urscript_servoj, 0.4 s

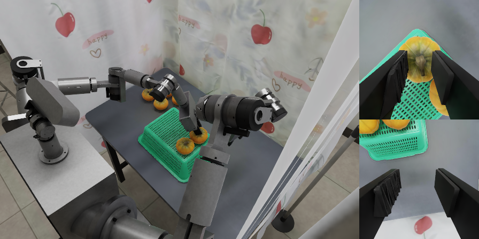R joints 42 85 71 68 45 61 -98, 499 -187 236, 4 21 -98, 99 -15 1, 47. L joints 2 93 -35 -67 -55 86 -38, 469 -25 177, 27 -27 -93, -70 -72 0, 30. Camera -75 -477 1065, 45 47 -76, 72 -69 0
servoj([0.7370, 1.4802, 1.2428, 1.1938, 0.7853, 1.0733, -1.7099]) # right
rq_move(89) # right
servoj([0.0378, 1.6234, -0.6051, -1.1688, -0.9558, 1.4985, -0.6707]) # left
rq_move(148) # left

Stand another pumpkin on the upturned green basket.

rq_move(91) # right
servoj([-0.0095, 1.5883, -0.6449, -1.2034, -0.9956, 1.5639, -0.6657]) # left
rq_move(92) # left
